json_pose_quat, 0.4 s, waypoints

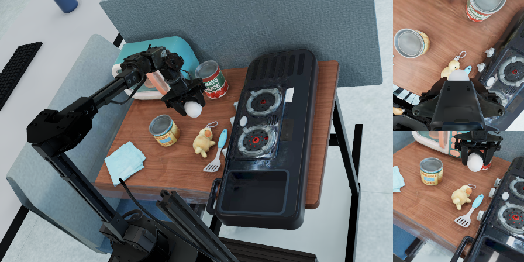R 320 -19 130, 3 0 -100, 56 -83 2, 38. Camera -172 -512 743, 48 52 -71, 34 -85 -40
{"arm": {"position": [0.320, -0.019, 0.130], "rotation": [0.005, 0.956, 0.292, 0.013], "gripper": 0.038}}

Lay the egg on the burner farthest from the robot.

{"arm": {"position": [0.377, -0.113, 0.108], "rotation": [0.000, 0.887, 0.462, 0.003], "gripper": 0.031}}
